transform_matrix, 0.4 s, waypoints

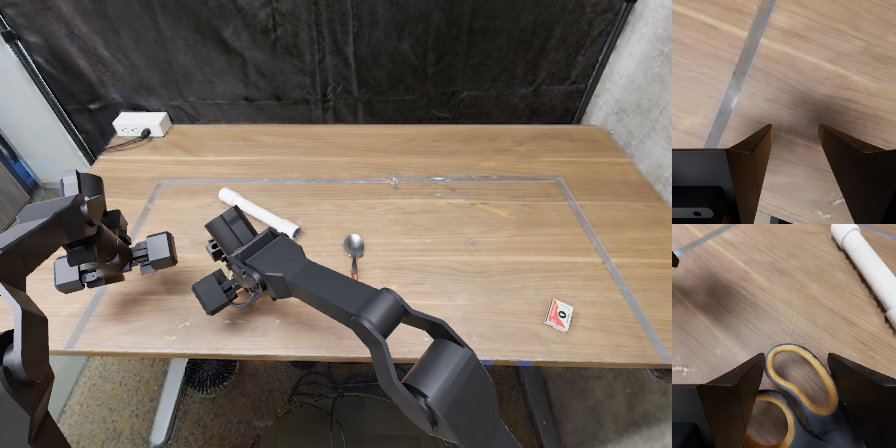R 440 218 45, 50 43 -75, 65 -76 1, 54. L 427 416 58, 31 12 -94, 34 -94 0, 43. Camera 23 19 632, 68 2 -73, 2 -100 -2
right matrix: 0.568 0.652 0.502 0.440 0.494 -0.758 0.426 0.218 0.658 0.005 -0.753 0.045; gripper: 0.054
left matrix: 0.885 0.342 0.315 0.427 0.321 -0.940 0.118 0.416 0.336 -0.004 -0.942 0.058; gripper: 0.043

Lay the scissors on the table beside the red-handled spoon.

right matrix: 0.568 0.652 0.502 0.445 0.491 -0.758 0.429 0.223 0.660 0.003 -0.751 0.026; gripper: 0.043
left matrix: 0.885 0.343 0.314 0.427 0.322 -0.939 0.118 0.416 0.336 -0.003 -0.942 0.058; gripper: 0.044
